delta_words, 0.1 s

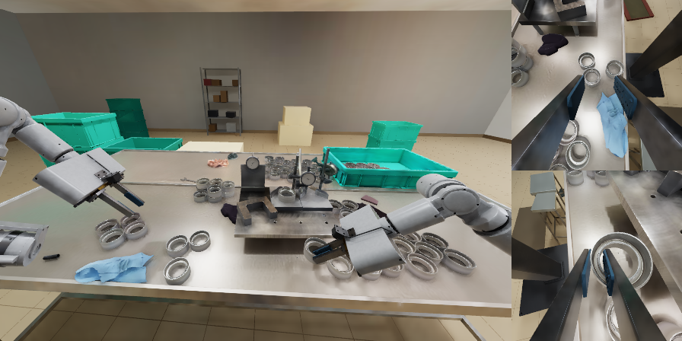R 178 417 329, -68 71 16, 25 2 97, 15. L -348 309 400, 62 78 1, 1 1 -100, 39. Base. Camera 512, 0 43 90, 100 -1 0

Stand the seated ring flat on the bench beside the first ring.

R down 8 away 2 tipaway 0 close 15 L right 0 close 1
